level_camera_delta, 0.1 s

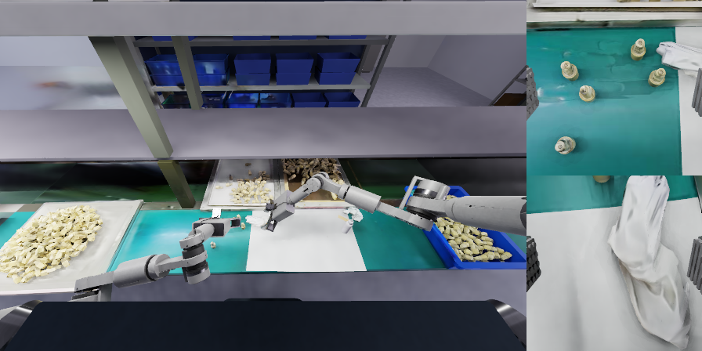R 6 740 419, -51 86 7, 14 0 99, 81. L -159 646 366, 0 79 61, 100 0 0, 81. Base. Camera 818, 0 73 69, 100 0 0

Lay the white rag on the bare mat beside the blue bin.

R500500500500500500500 L500500500500500500500 B510500501
